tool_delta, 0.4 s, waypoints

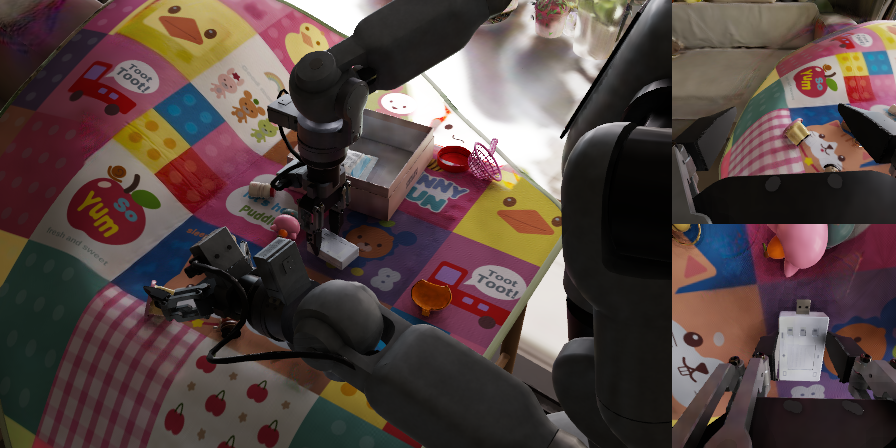R -17 931 1004, 1 100 0, 62 -1 78, 44. L -212 779 792, -74 28 61, 64 -1 77, 98. Camera 959, 0 66 75, 100 0 0

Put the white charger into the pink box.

R502498428501501500456
